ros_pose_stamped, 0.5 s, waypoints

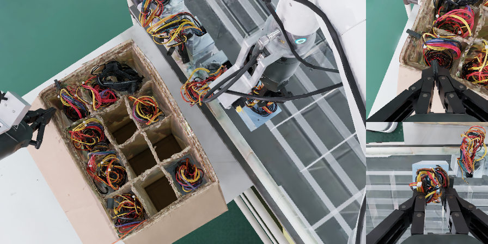R 384 -284 472, -6 7 -100, 99 16 -5, 19. L 571 113 293, 30 -60 -74, -89 -45 0, 0. Camera 233 -63 1305, 19 -9 -98, -42 -91 0
right_pose: {position: {x: 0.3843, y: -0.2840, z: 0.4718}, orientation: {x: -0.648, y: -0.760, z: -0.008, w: 0.046}}
right_gripper: {position: 0.0185}
left_pose: {position: {x: 0.5711, y: 0.1131, z: 0.2934}, orientation: {x: 0.794, y: -0.487, z: 0.309, w: 0.191}}
left_gripper: {position: 0.0000}

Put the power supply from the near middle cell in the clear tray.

right_pose: {position: {x: 0.3903, y: -0.2891, z: 0.4017}, orientation: {x: -0.644, y: -0.762, z: -0.008, w: 0.066}}
right_gripper: {position: 0.0000}
left_pose: {position: {x: 0.5702, y: 0.1150, z: 0.2912}, orientation: {x: 0.796, y: -0.488, z: 0.305, w: 0.189}}
left_gripper: {position: 0.0001}
